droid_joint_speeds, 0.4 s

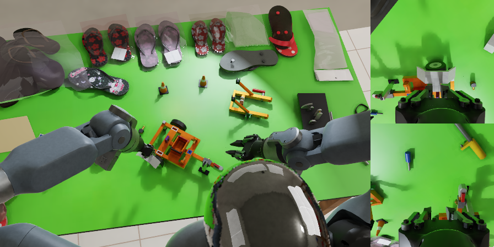R joints -123 -36 53 128 -90 4 -18, 384 -122 99, 43 45 -78, -73 68 -1, 28. L joints -47 -35 94 -117 71 -47 15, 411 129 132, 17 -28 -94, 73 68 -8, 16. Camera -38 104 1206, 43 -8 -90, -18 -98 0

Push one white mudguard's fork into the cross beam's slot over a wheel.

[0.05, 0.57, -0.54, -0.12, -0.77, -0.45, 0.24, 0.73, -0.16, -0.55, 0.21, 0.09, -0.81, 0.32, 0.65, 1.00]
